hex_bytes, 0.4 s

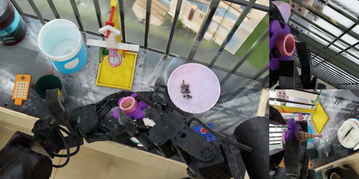R -8 686 169, -60 54 59, -71 -3 -70, 54. L 19 726 170, 96 -15 24, 15 -49 -86, 86. Camera 891, 0 96 29, 100 0 0

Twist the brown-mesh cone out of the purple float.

7FF8028A38008008007A9800800800800800800921
